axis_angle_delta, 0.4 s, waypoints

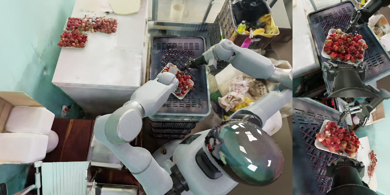R 456 -284 342, 43 57 -70, 62 38 68, 0. L 395 -159 341, 19 -36 -91, -87 -49 1, 99. Camera 108 225 1305, 31 -22 -93, -58 -81 0

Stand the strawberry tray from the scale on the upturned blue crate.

right position: -0.1 0.4 0.3; rotation: 0.67 -0.53 0.52 0.8
left position: -0.1 0.5 0.2; rotation: 0.93 -0.22 0.30 0.2; gripper: 9.7
